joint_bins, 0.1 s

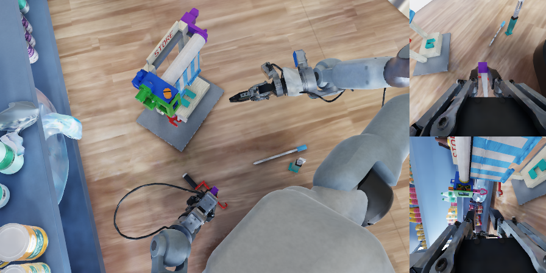R joints -46 10 -45 77 120 -18 -66, 357 -332 309, 55 82 -17, 4 -23 -97, 30. L joints 73 -64 13 -106 24 21 41, 220 -104 157, 13 -70 -70, -99 -6 -12, 20. Camera 116 44 1433, 19 -20 -96, -72 -69 0

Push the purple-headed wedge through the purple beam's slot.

127 128 127 130 120 132 128 74 129 126 127 125 127 128 125 0
